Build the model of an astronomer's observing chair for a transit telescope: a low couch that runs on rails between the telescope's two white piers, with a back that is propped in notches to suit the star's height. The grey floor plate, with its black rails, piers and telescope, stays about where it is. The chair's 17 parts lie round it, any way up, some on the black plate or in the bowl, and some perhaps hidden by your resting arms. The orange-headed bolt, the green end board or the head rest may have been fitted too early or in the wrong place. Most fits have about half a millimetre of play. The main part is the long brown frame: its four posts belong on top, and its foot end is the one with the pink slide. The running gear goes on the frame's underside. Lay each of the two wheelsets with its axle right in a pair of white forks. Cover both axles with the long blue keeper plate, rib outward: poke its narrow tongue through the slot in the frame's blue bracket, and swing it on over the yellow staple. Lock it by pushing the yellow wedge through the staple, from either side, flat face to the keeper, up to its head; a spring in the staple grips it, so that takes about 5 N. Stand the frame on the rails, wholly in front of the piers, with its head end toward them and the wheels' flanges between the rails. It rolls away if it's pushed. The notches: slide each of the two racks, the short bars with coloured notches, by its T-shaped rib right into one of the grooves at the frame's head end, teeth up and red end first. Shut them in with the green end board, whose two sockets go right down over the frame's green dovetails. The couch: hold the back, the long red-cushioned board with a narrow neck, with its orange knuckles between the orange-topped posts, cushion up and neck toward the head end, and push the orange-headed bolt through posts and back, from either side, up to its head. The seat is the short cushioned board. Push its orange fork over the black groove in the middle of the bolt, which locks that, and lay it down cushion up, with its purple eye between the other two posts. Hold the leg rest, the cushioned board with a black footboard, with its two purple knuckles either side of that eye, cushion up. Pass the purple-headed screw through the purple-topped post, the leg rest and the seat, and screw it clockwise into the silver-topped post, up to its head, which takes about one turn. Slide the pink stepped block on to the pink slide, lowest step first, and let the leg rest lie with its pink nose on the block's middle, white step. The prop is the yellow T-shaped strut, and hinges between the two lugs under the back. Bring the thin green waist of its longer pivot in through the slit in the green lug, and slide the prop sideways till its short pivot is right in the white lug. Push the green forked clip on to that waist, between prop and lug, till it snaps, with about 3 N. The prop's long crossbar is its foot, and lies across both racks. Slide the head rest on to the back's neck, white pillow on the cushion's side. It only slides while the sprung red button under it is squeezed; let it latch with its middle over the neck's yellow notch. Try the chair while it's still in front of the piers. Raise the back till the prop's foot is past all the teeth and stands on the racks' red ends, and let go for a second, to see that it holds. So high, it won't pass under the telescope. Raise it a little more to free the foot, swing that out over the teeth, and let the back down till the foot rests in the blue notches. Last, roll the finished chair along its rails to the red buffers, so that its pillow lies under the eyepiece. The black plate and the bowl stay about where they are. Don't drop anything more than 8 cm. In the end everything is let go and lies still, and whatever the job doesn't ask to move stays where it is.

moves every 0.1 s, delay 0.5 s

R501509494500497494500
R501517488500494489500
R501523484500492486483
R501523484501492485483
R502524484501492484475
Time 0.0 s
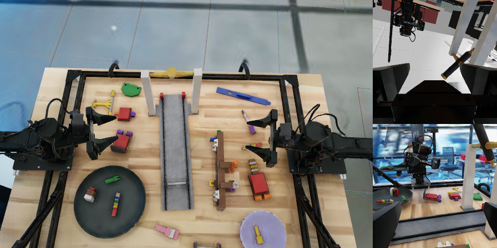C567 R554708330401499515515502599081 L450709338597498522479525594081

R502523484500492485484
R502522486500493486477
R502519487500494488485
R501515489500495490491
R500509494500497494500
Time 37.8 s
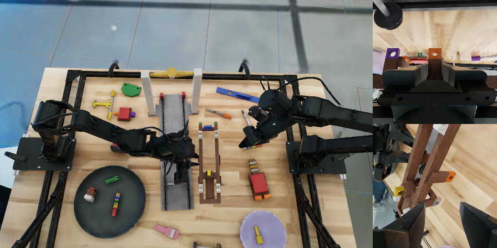C567 R551713322436572473563569534033 L518738317579562496503504600022

L503504499
L503504500500500502490
L503503500
L502503500501500502490
L502504499
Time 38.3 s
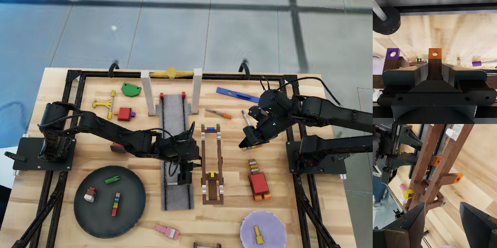C567 R551713322436572473563569534033 L520741316576565496502503600022

L503504499500500502490
L503505499
L503503500500500502490
L503504500
L503503499501500502490
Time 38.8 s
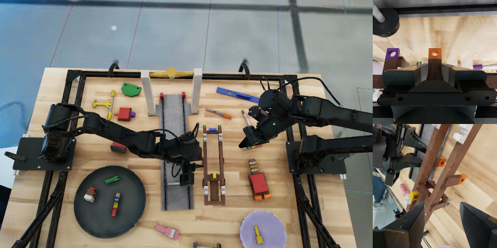C567 R551713322436572473563569534033 L521743316574567497502502600022

L502502499
hold
hold
hold
hold
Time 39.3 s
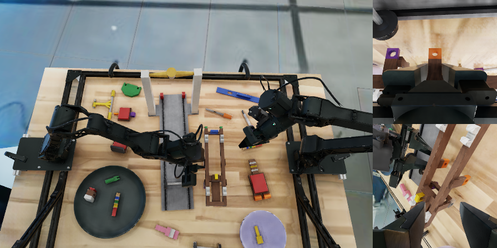C567 R551713322436572473563569534033 L523745316572570497502502600022

L499502500
L498504502
L498505502
L499505502
L499505502501499501490
L499504501
hold
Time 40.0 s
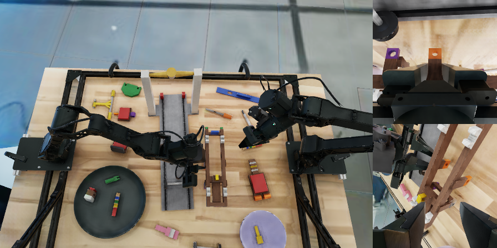C567 R551713322436572473563569534033 L523746316571570497502502600022

hold
L500502500
L500504499
L500505500
L499507500
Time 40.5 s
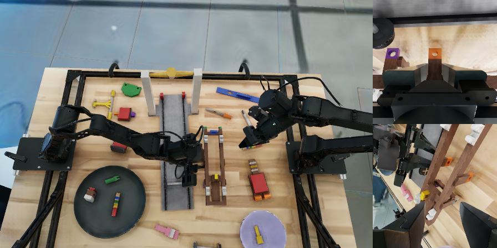C567 R551713322436572473563569534033 L522747317571571499501501600022

L499506500
L500507500
L500504501
L499502500
hold
hold
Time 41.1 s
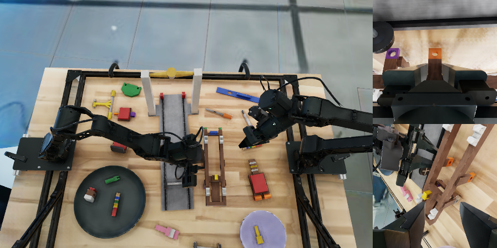C567 R551713322436572473563569534033 L522749317571571498501501600022

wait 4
L500500501500500500514
L500501500500500500514
L500500499500501500511
hold
hold
hold
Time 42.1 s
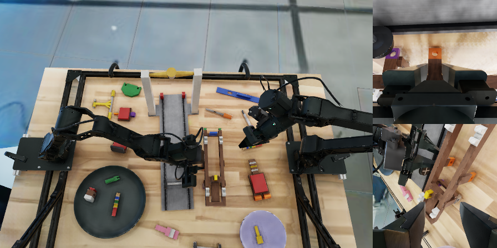C567 R551713322436572473563569534033 L522750317571571499501501600023

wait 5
R498503494501498500500 L496497500
R496505490502497500500 L491493500
R496506487502496500500 L489491500
R496506488503496499500 L489490500
R497505489502496499500 L492493500
R496504489502497499500 L491494500501500501500
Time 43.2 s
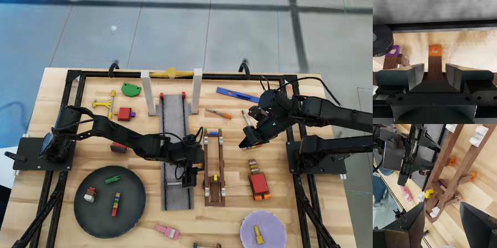C567 R551714321436572473563569535033 L522749317571571498502501600034

R496506489502497499500 L488495500502500502500
R495506487503496500500 L486495500502501502500
R495506487503496500500 L486495501502501502500
R497505490502497499500 L489496500
R497504490501497499500 L489496499502500502500
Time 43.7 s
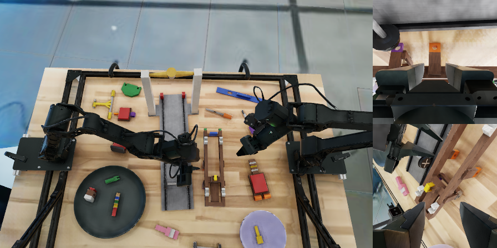C567 R549716315438573471561567542033 L517745317571571498502501600034

R496504488502496499500 L487497500503501502500
R495505487503496500500 L486496501503501502500
R495505487503496500500 L486496500503501502500
R496504490502497500500 L489497500503501502500
R497504490501497499500 L489498501503501502500
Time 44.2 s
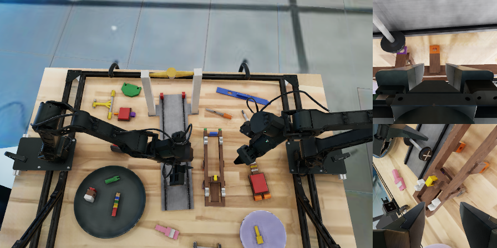C567 R547719310441575471559565549033 L511743317568573499503498600034

R496504489502497499500 L487496500502501502500
R495505487503496500500 L485497501503501503500
R495506487503496500500 L485497500503501503500
R496504490502497500500 L489498500503501502500
R496503490501497499500 L489497501502500502500
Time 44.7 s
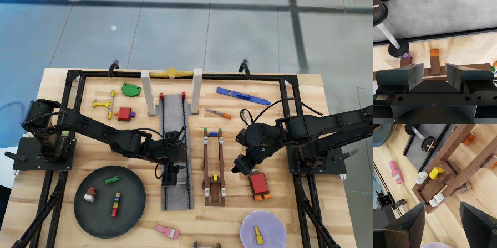C567 R545722304444577470556562555033 L505741317566575501506493600034

R496504488502497499500 L487497501503501502500
R496505487502497499500 L486496501503501503500
R496505487502496500500 L486497500503501503500
R496503490502497500500 L489498500502501502500
R496503489502497500500 L489497500502501502500
